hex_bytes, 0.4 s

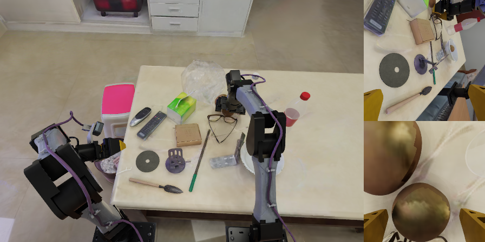R 238 795 617, 6 96 29, 99 -1 -16, 80. L -219 671 347, 80 45 39, 56 -80 -22, 92. Camera 827, 1 82 57, 100 -1 0

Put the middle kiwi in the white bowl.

7F78068147F58087FC32C80080080080080080000D
